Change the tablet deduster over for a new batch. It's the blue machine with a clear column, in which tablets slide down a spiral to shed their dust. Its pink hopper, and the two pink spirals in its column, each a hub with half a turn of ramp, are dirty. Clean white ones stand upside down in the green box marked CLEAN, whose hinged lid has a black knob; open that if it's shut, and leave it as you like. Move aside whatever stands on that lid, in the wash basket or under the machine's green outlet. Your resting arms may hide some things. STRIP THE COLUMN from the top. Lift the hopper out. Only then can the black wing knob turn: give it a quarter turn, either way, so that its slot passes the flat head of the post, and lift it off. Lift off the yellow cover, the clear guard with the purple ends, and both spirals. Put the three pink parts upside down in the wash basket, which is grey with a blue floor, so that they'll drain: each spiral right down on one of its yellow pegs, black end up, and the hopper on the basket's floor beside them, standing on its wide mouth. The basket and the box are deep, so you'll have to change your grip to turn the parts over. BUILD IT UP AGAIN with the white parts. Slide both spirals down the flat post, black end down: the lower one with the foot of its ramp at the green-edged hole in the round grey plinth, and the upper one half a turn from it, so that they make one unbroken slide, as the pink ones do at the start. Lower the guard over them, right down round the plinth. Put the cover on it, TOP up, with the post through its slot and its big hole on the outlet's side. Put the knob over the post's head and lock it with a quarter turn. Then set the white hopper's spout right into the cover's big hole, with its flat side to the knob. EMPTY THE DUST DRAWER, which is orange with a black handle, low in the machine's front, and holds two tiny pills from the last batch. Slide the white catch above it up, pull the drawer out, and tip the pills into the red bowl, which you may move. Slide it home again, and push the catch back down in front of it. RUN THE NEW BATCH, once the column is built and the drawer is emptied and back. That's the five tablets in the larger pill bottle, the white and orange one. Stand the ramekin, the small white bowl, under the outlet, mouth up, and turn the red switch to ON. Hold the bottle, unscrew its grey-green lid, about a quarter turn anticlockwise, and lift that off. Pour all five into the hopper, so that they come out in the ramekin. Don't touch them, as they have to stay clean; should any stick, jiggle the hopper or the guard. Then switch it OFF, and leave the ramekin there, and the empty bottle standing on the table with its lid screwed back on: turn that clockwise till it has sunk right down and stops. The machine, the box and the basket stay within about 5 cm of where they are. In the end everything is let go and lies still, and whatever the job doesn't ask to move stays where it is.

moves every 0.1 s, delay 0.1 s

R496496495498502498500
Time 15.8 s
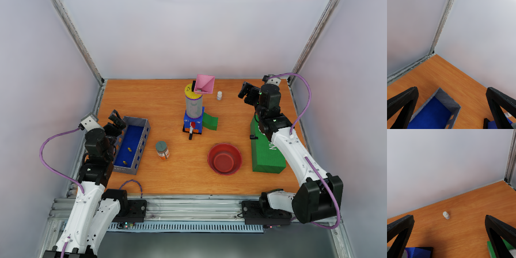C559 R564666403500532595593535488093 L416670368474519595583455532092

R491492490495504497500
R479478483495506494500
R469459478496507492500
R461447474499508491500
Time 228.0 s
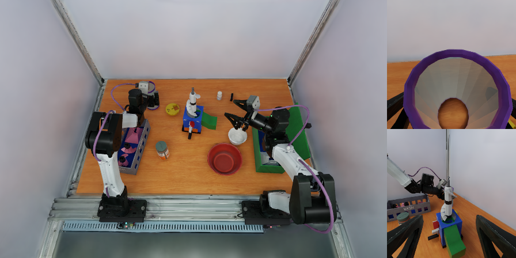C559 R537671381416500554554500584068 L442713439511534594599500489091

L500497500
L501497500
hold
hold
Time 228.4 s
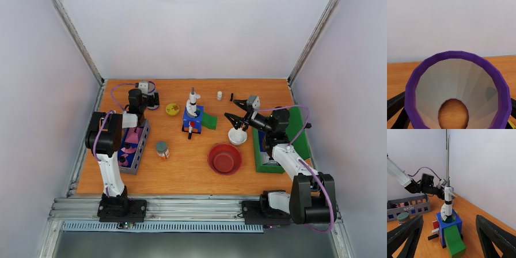C559 R537671381416500554554500584068 L442712439511533594599500489091

hold
hold
L500499500500500499494
L500499500500500499494
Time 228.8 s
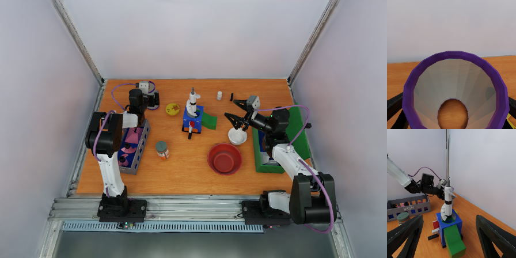C559 R537671381416500554554500584068 L442712439510533594599500489091

L500499500500500500489
L500499500500500500489
L500499500500500500489
L500499500500500500489
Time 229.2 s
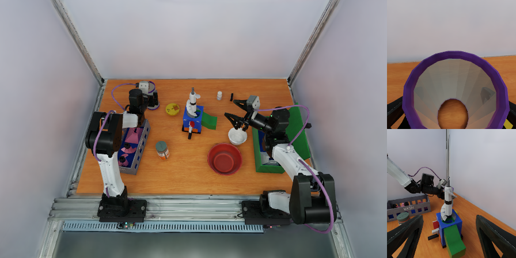C559 R537671381416500554554500584068 L442712439510533594599500489077

L499499500500500500489
L498499500500500500489
L498499500500500500494
L499499500500500500494
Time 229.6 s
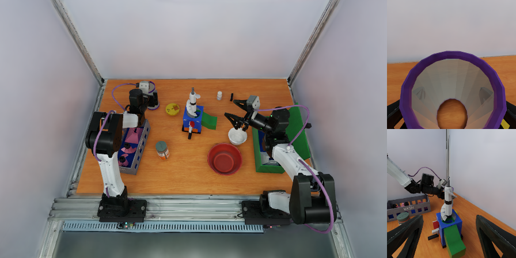C559 R537671381416500554554500584068 L443712439510533594599500489074

L500499500500500500494
L501499500500500500504
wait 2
R499500502 L500489499498500500500
R498499503 L500479497497501500500
R499499503 L508458489496505500500
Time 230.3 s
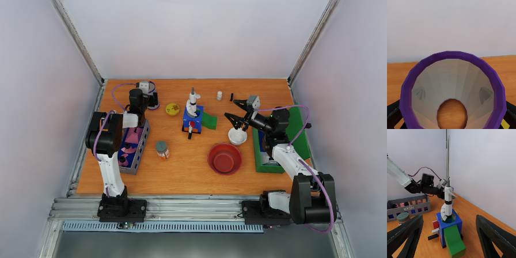C559 R537671381416500554554500584068 L443712439510534594599500489074

R500499503 L516437481497509500500
R500499504 L528419471500515500500
R500499503 L537407466504520499500
R500499503 L545410460505524499500
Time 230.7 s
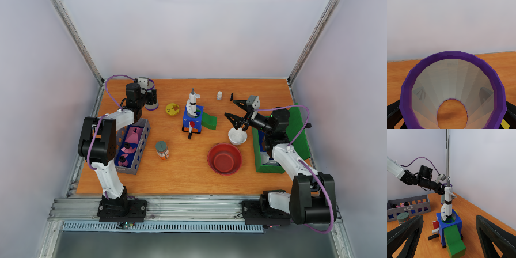C559 R537671381416500554554500584068 L445701433515541590599499484074

R500498503 L548420456503526499500
R500498503 L548429455501527500500
R500497502 L546434454499527500500
R500496502 L545433452500526500500
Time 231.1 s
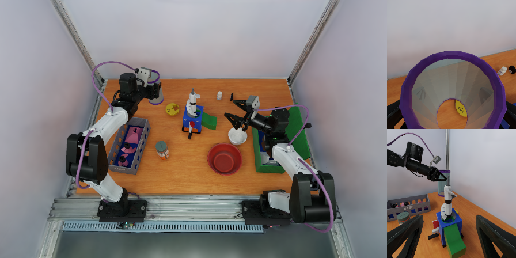C559 R537672381416500554554501584068 L457677422534538586593499464074

R500495501 L545431450500526499500
R500497501 L545430448501526499500
L545429448501527499500
L543431448501527499500
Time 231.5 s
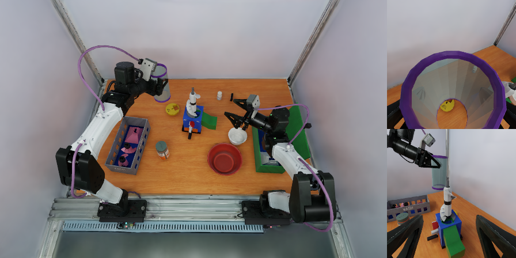C559 R537670382416500554554500584068 L469656410552538577583497445074

L542433447501526499500
L541439452502524499500
L541448459501522499500
L541470480500517499500
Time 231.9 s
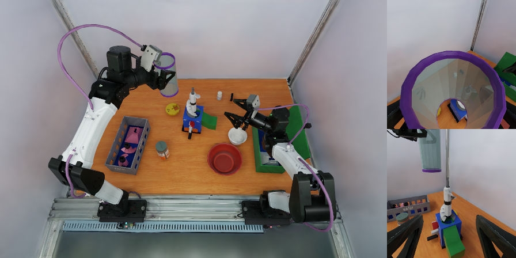C559 R537670382416500554554500584068 L480632397568533566570499428074

L539492499499512500500
L537512514497507501500
L534518520497505501500
L532512522
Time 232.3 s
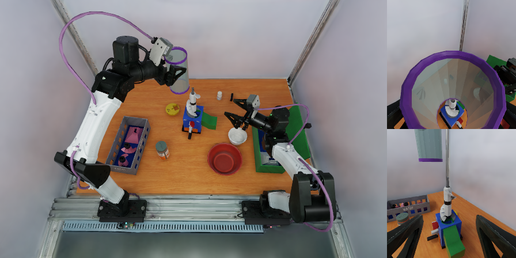C559 R537670382416500554554500584068 L491627395575533557561499421074

L530504522502501499500
L526501519504501497500
L523503516505501496500
L516508512505500496500
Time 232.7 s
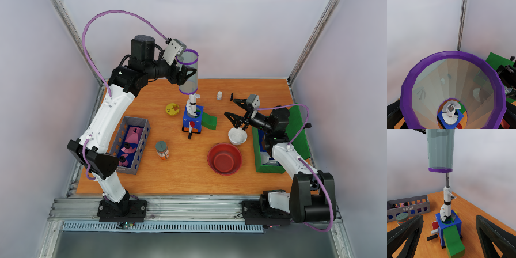C559 R537670382416500554554500584068 L499633400575536555559498420074

L512513511505500496500
L508521507503500497500
L505517503504500497500
L503500499506501496500
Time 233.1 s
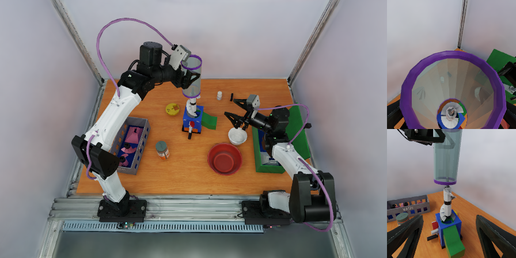C559 R537670382416500554554500584068 L502644403575539554560496420074

L502483497508501495500
L502473496510501494500
L501474495509501495500
L501477496508501495500
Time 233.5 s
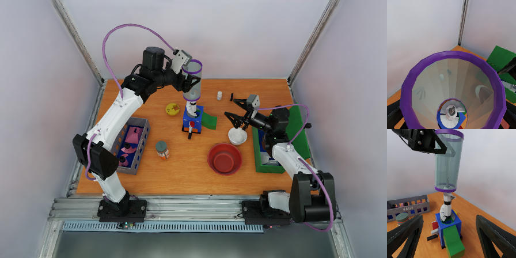C559 R537670382416500554554500584068 L502647404574540554560496420074

L501480496507501496500
L502483497506501496500
L502488497504501497500
L502494499502501498500
